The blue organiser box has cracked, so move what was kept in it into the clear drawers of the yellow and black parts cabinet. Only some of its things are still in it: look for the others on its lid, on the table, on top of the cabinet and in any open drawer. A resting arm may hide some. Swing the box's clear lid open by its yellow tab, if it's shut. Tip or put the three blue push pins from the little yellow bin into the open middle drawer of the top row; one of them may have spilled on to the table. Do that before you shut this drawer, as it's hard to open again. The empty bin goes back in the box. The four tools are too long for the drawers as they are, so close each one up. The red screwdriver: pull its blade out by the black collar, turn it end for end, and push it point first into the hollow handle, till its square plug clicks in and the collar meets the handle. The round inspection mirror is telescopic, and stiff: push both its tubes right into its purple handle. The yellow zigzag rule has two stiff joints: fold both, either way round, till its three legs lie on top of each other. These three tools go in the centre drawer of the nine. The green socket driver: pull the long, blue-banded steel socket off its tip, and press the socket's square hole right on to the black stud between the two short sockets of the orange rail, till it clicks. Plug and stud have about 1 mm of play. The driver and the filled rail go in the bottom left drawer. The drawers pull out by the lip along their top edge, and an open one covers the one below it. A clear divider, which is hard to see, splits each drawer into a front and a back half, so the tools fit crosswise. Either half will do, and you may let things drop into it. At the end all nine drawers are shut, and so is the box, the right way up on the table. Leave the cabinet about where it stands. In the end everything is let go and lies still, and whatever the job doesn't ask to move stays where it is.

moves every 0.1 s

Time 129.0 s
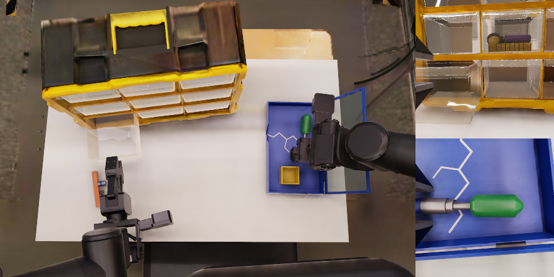C579 R563744282500600500599500487035e614629251 L444720278487514598502599486028e408644208

R499500500500500500464
R500500500500500500464
R500500500500500500476
R500500500500500500482
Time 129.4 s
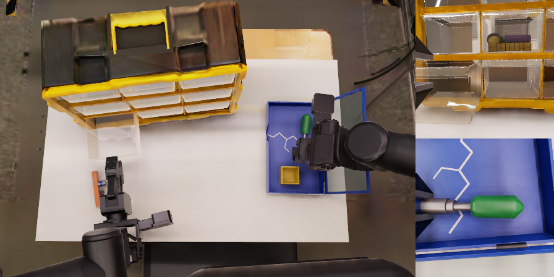C579 R562744282500600500599500487019e614628251 L444720278487514598502599486028e408644208

R500500500500500500482
R500500500500500500482
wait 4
R500492500 L500500500500500500516
R500484500 L500500500500500500516
R501469503 L500500500500500500511
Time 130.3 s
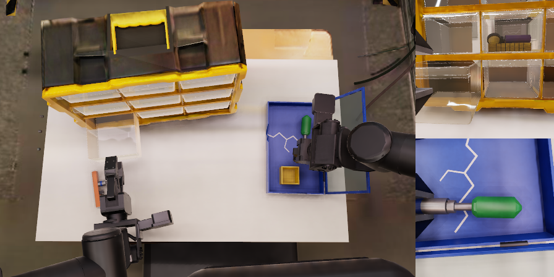C579 R562740281500600499599500487019e616627250 L444720278487514598502599486042e408644208

R501458504 L500500500
R496462504505490499490 L501501493
R492472502509480498490 L502501487e502501486
R488483498510473498490e505495498 L509498481496498495500e498498482
